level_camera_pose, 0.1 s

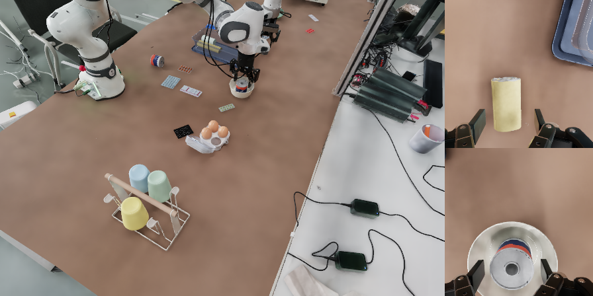R 129 792 959, 0 100 0, 83 0 -55, 74. L 273 814 1320, 0 100 2, -96 -1 27, 65. Camera 848, 3 81 59, 100 -4 0
R532698490500600500583500445074 L568703580500600502404499527065

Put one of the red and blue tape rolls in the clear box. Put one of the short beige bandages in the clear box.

R532698490500600501583501445074 L568707577500600501404500527065
